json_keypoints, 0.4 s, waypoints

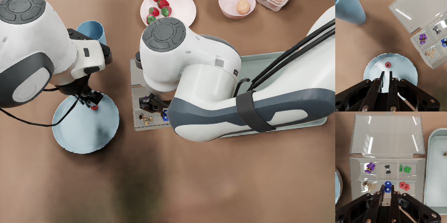R 386 49 41, 1 0 -100, 0 -100 0, 20. L 428 257 78, 0 0 -100, -59 -80 0, 16. Camera 110 74 750, 36 -4 -93, -13 -99 -1
{"right": {"points": [384.9, 49.1, 161.1, 385.6, 69.0, 41.1, 385.6, 29.0, 41.1]}, "left": {"points": [428.0, 256.7, 198.1, 417.3, 242.8, 78.1, 438.5, 271.4, 78.2]}}

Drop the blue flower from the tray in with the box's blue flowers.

{"right": {"points": [383.0, 46.0, 162.5, 382.7, 55.9, 42.5, 382.7, 35.9, 42.5]}, "left": {"points": [428.3, 257.0, 197.6, 417.5, 242.4, 77.6, 438.5, 271.4, 77.5]}}
